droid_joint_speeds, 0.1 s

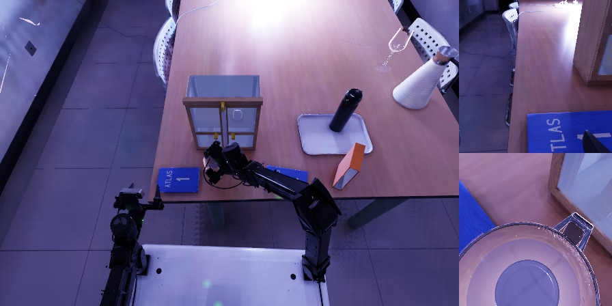R joints 42 107 69 -3 -7 -7, 366 50 81, 46 58 -67, 78 -62 -1, 76. L joints 0 3 0 -2 1 2, 243 294 126, 99 -2 -12, -3 -100 -2, 87. Camera -100 -38 962, 51 3 -86, 3 -100 -2

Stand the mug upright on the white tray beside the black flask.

[-0.10, -0.43, -0.28, -0.10, -0.06, -0.03, 0.59, 0.00, 0.00, 0.00, 0.00, 0.00, 0.00, 0.00]
